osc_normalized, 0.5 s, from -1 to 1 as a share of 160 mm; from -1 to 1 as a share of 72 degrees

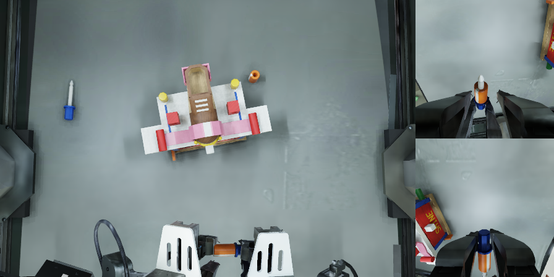R -126 -66 149, 20 15 -97, -98 5 -20, 13. L -122 -9 181, 12 -36 -92, 99 -1 13, 31. Camera 24 -4 714, 7 0 -100, 0 -100 -1

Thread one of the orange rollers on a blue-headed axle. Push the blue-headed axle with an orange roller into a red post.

[0.011, 0.004, 0.017, 0.002, 0.005, -0.009, 1.00, 0.603, 0.202, 0.073, 0.061, 0.025, 0.178, 0.14]
